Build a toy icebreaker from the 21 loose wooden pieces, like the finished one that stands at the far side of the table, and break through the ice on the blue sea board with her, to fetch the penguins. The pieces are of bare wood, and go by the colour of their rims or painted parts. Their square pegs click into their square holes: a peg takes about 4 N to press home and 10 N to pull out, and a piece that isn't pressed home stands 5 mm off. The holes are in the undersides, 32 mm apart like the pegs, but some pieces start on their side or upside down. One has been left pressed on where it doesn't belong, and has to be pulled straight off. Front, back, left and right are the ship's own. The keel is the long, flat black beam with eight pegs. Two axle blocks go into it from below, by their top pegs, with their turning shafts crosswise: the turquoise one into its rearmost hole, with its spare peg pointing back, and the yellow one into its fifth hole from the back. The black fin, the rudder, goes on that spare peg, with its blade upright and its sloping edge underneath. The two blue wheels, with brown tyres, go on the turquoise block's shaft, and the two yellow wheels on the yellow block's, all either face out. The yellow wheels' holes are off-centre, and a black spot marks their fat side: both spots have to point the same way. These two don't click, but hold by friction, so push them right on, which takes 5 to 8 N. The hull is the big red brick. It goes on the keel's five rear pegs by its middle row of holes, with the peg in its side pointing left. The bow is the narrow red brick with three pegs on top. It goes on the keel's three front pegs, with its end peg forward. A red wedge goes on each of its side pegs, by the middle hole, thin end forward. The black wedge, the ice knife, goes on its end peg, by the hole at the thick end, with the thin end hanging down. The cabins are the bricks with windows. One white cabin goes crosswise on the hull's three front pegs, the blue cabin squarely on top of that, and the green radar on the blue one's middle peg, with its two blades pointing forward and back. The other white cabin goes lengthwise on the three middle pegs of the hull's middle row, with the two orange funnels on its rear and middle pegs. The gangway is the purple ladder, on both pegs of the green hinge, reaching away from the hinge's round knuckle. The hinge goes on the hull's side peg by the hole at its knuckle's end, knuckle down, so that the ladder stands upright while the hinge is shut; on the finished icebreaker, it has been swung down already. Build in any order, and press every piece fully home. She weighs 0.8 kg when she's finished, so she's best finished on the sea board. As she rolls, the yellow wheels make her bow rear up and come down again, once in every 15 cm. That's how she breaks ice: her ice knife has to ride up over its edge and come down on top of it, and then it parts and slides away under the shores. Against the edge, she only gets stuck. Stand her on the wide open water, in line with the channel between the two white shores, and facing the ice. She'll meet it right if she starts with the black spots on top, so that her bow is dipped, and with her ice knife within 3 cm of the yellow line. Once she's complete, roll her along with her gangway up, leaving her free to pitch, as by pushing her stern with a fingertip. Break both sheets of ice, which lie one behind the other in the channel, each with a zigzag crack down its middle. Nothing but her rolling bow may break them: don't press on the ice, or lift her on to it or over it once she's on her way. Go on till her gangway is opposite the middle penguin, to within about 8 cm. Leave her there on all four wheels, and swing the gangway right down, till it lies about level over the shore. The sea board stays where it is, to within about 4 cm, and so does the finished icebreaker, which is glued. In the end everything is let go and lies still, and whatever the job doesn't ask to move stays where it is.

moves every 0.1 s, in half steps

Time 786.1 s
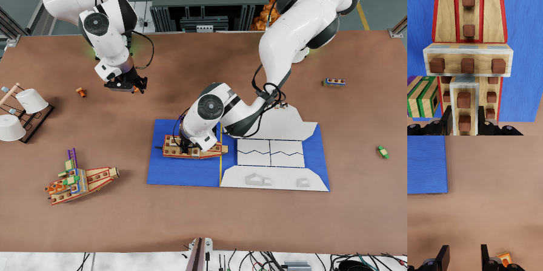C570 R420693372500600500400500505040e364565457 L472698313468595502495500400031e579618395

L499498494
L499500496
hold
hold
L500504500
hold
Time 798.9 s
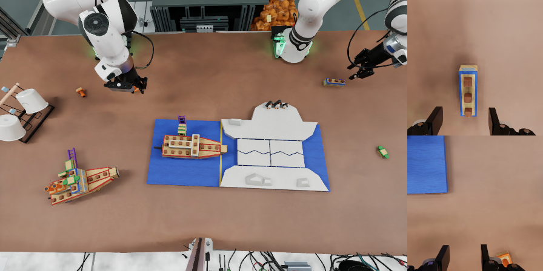C570 R420693372500600500400500505040e364565457 L677710407475597502489500401057e626564461

hold
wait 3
L496518499
L492536501
L486558502
L484576502
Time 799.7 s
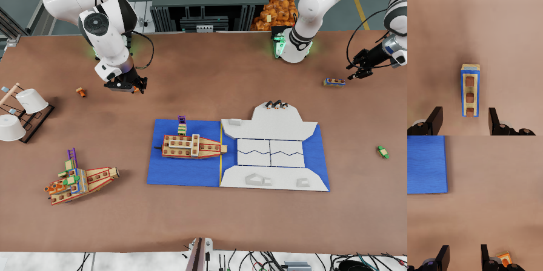C570 R420693372500600500400500505040e364565457 L676712408474597504489501401057e627564459

L482578500
L480574495
L481564493
L483556492
L485548492
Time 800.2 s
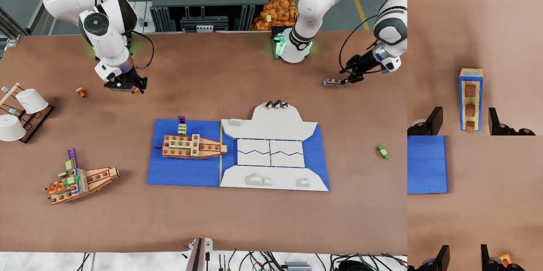C570 R420693372500600500400500505040e364565457 L674721409474596505490502401057e633565452

L489538494
L489534494
L489534494
L489534494
L488538496
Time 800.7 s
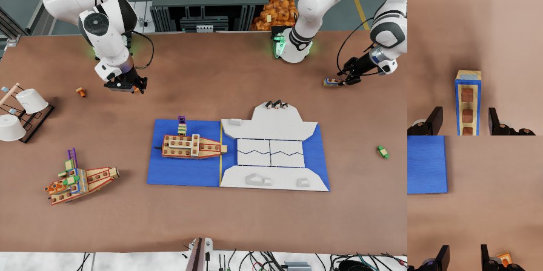C570 R420693372500600500400500505040e364565457 L673725408474596505490502401057e635566449

L488534498
L490528499
L492522499
L494518497
L494516497
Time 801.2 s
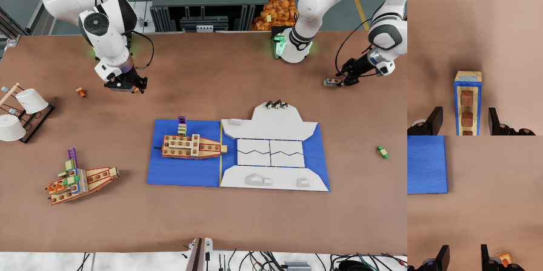C570 R420693372500600500400500505040e364565457 L673727408473596505489502401057e637566447

L494516497
L494516499
L496512501
L498506502
hold
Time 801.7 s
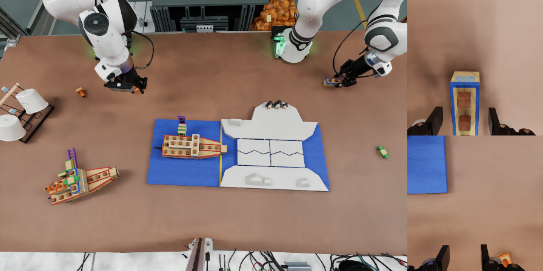C570 R420693372500600500400500505040e364565457 L672729408474597504489501401057e637567445

hold
hold
hold
hold
hold
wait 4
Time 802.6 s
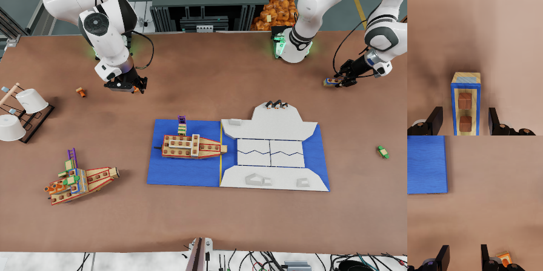C570 R420693372500600500400500505040e364565457 L672729408474597503489501401057e638567445

L500498498500500502460
L500498498500500502460
L500498498500500502460
L500498498500500500461
L500498498500500500468
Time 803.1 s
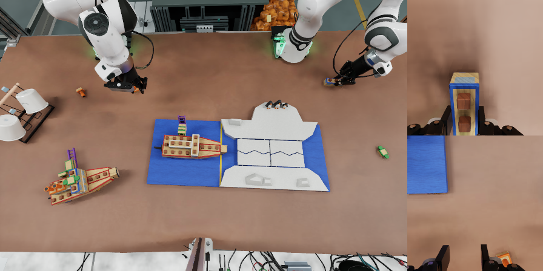C570 R420693372500600500400500505040e364565457 L672729408474597503489500401031e637567445

L500498498500500500468
L500498498500500500468
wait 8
L498482500
L498464500
L489434474498506500490
L482406453496512499490
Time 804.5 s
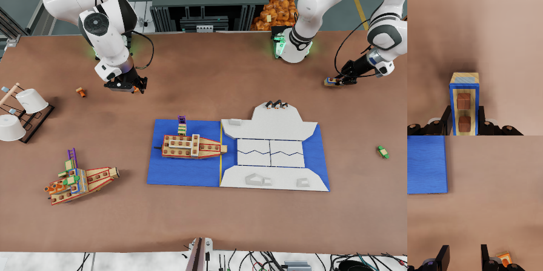C570 R420693372500600500400500505040e364565457 L671725406472596503487500401031e635566448

L464396419492522497490
L449394394491530495490
L431398378489536494490
L418404372489540494490
L415410380489538494490
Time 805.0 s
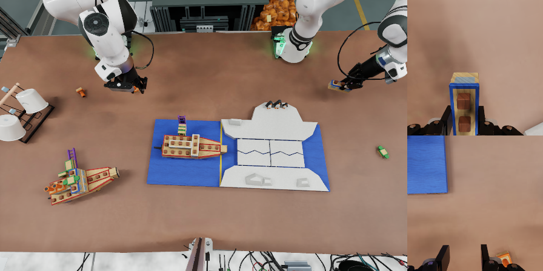C570 R420693372500600500400500505040e364565457 L660706385474596501466492406031e625564459

L416416388490536497490
L413422398488540496490
L410424403486544496490
L395432407480560495490
L383440410476574495490
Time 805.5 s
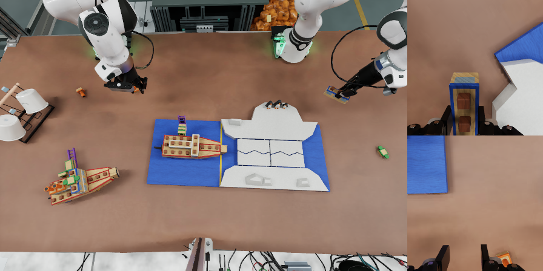C570 R420693372500600500400500505040e364565457 L644692367476597500443486419031e622564461

L384458420476580495490
L388472431476580495490
L410486446478570495490
L431496455480560497490
L444504468482554496490
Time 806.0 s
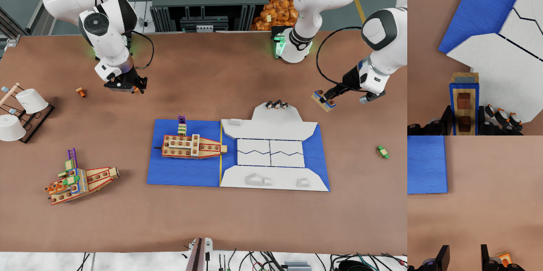C570 R420693372500600500400500505040e364565457 L622685356478597498410479462031e621564462

L445508477482552496490
L440510484481554493490
L435512487481558493490
L431512487479560493490
L428512482479562493490
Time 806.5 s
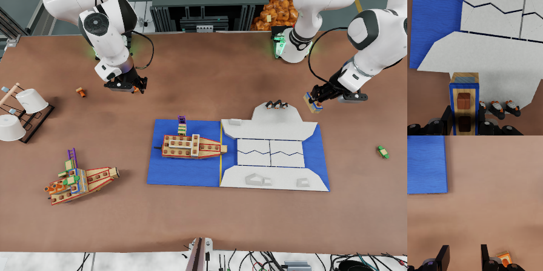C570 R420693372500600500400500505040e364565457 L610685354479598496402479499031e620564462

L417512475477572491490
L407512470475580489490
L398514464473586488490
L395518458474590486490
L395520454474592484490
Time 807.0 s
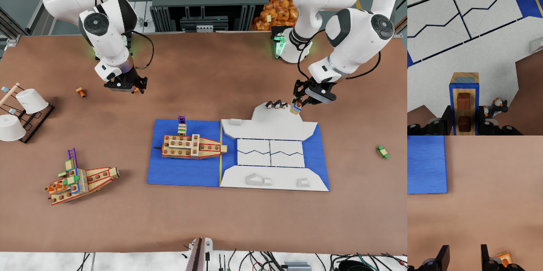C570 R420693372500600500400500505040e364565457 L591684351480598491415487551031e620564461

L396522448476592483490
L396522444476592481490
L395522442476594481490
L391522441478594481490
L389522441478594481490
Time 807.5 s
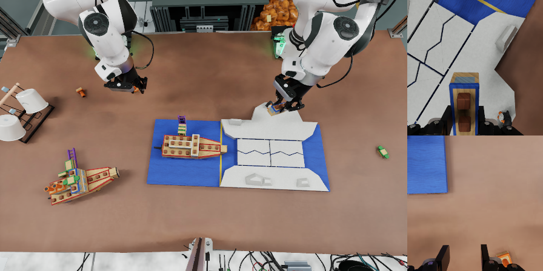C570 R420693372500600500400500505040e364565457 L571684346484598487458505590031e617565454

L387520441478594481490
L383520440478594481490
L383520442480594481490
L381522442480594481490
L379522442481594479490
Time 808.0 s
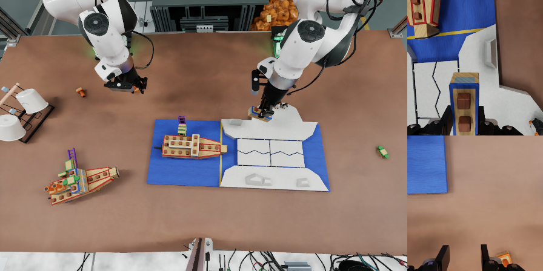C570 R420693372500600500400500505040e364565457 L552684339487598483517519597031e613566443

L377522441481594479490
L374522443483594480490
L372522443483594480490
L370524442485594478490
L368524442485594478490
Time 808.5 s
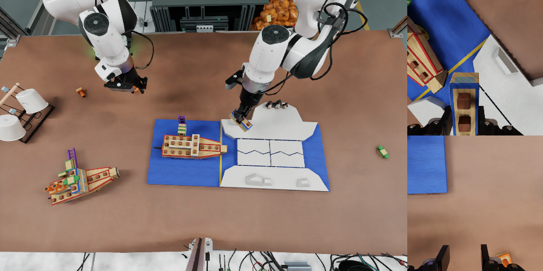C570 R420693372500600500400500505040e364565457 L531684333490597478571523567031e607571431

L353524434487592476490
L340522426487592474490
L330524415489586476490
L321526406491580479490
L339528408494564483490
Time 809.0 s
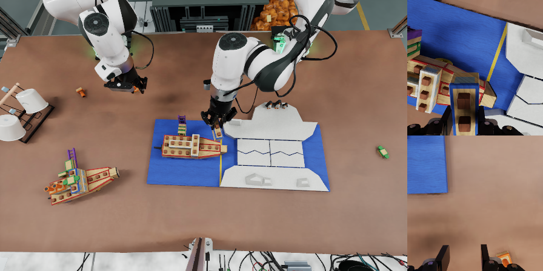C570 R420693372500600500400500505040e364565457 L505683323492596474598512517031e597581416

L357532410496552485490
L391530425497536490490
L417528439497526494490
L448524455498516498490
L470520468500508500490
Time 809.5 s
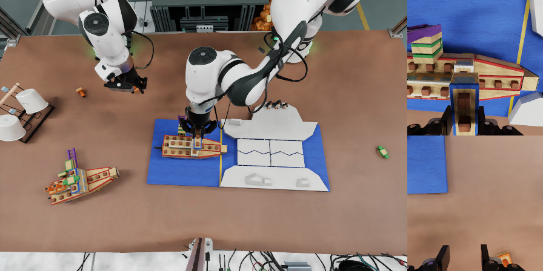C570 R420693372500600500400500505040e364565457 L489685314493596474600507497031e586595406

L483518476
L488516480
L488518484
L488520486
L489520489
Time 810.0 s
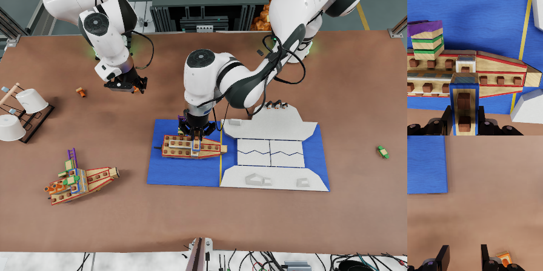C570 R420693372500600500400500505040e364565457 L488685313493596474600506496031e585597404

L491516491
L497508494
hold
L502494500
L504494503
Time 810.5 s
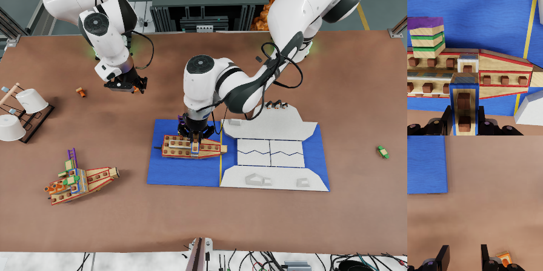C570 R420693372500600500400500505040e364565457 L487687311492596475600507496031e585599402

L503496504
L503498506
L503498504
L505498505
L505498505
L505498505
L505498505
L503506506
L501514510498500498490
L501526510
L499532508
